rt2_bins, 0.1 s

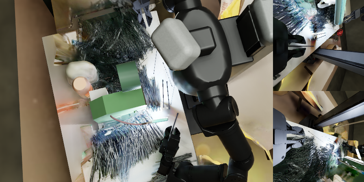R 102 -317 87, -12 66 -74, 98 18 0, 13. L 102 231 48, -40 -63 -67, -84 55 -1, 17. Camera 306 282 1739, -4 -16 -99, -97 24 0

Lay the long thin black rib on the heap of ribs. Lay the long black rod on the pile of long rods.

0 128 142 122 129 129 117 220 128 128 128 128 128 128 212
